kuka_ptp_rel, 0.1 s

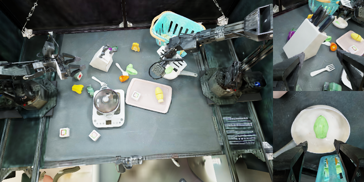R joints -19 -1 38 -9 58 -53, 121 -227 51, 10 -14 -98, 77 64 -1, 51. L joints 26 -44 81 6 -18 -23, 115 216 144, 36 -87 -34, -83 -47 31, 62. Camera -300 -20 808, 36 -2 -93, -7 -100 -1

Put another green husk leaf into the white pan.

R: PTP_REL {A1 1.77, A2 -0.13, A3 -1.09, A4 -0.35, A5 0.39, A6 -5.48}
R: GRIP(51.7)
